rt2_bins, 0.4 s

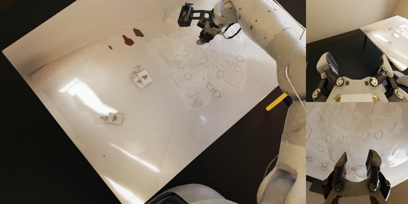R 546 -463 64, 25 19 -95, 61 -79 0, 58. L 357 446 318, 89 -37 -26, -39 -92 0, 126. Camera 191 10 1061, 24 -18 -95, -59 -81 0

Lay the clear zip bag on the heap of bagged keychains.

0 128 128 127 128 128 128 152 128 128 128 128 128 128 0
